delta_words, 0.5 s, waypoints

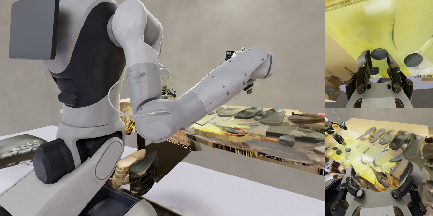R 292 42 718, 17 30 94, 98 5 -19, 126. L 3 216 1103, 7 100 7, 68 0 -74, 42. Camera 235, 0 17 99, 100 1 0

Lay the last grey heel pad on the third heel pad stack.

L left 43 up 63 near 22 ccw 33 tipleft 1 close 11
